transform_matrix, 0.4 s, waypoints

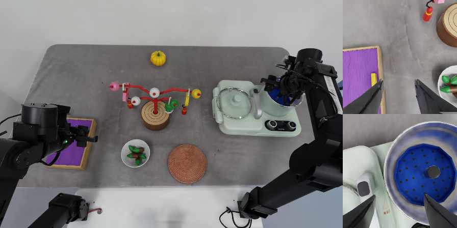R 421 -439 182, 43 -14 -89, -32 -95 0, 55. L 225 266 224, 56 -9 -82, -15 -99 0, 34. Camera 0 6 770, 46 -4 -89, -1 -100 4
right matrix: 0.848 -0.316 0.426 0.421 -0.282 -0.949 -0.144 -0.439 0.450 0.002 -0.893 0.182; gripper: 0.055
left matrix: 0.814 -0.151 0.561 0.225 -0.123 -0.989 -0.086 0.266 0.567 0.001 -0.824 0.224; gripper: 0.034

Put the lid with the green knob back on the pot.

right matrix: 0.827 -0.003 0.562 0.383 -0.004 -1.000 0.000 -0.298 0.562 -0.002 -0.827 0.171; gripper: 0.056
left matrix: 0.813 -0.150 0.562 0.225 -0.123 -0.989 -0.086 0.266 0.569 0.000 -0.823 0.224
